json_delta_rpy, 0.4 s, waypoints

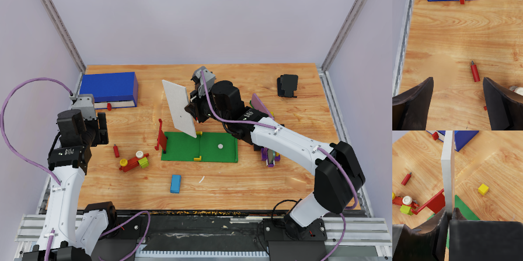R 329 45 247, 60 73 -33, 72 -67 -16, 6. L 267 357 200, 82 17 -55, 12 -99 -12, 59. Camera -196 -4 958, 52 2 -85, 1 -100 -2

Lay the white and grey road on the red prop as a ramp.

{"right": {"position": {"x": -1.6, "y": -11.7, "z": 2.1}, "rotation": {"roll": -7.9, "pitch": -22.8, "yaw": -10.2}, "grip": 0.00}, "left": {"position": {"x": 2.5, "y": 23.9, "z": 6.8}, "rotation": {"roll": -8.2, "pitch": 9.2, "yaw": 12.6}, "grip": 0.66}}
